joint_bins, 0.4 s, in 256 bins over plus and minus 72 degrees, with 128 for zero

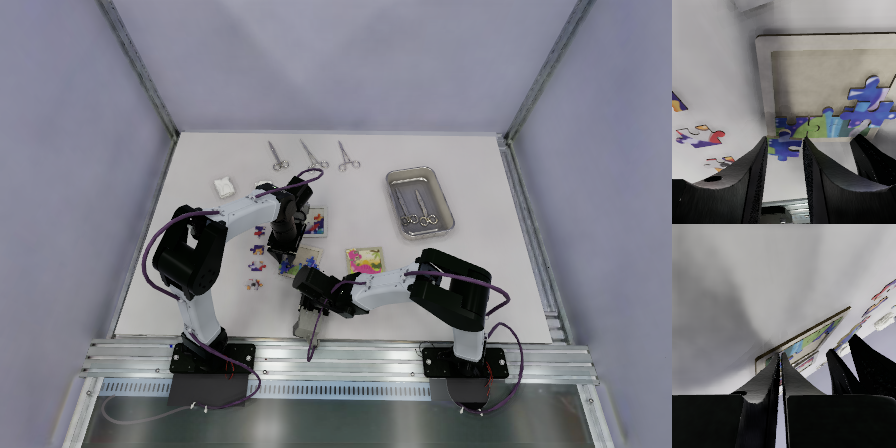R joints 70 108 53 0 10 -103, 204 86 14, 35 49 -80, 5 84 54, 0. L joints -30 105 70 -52 0 -15, 258 147 33, 4 -2 -100, -25 -97 1, 26. Camera -176 0 942, 52 1 -86, 2 -100 0

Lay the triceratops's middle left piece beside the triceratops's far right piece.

128 128 128 128 128 128 0 128 129 128 128 128 128 46
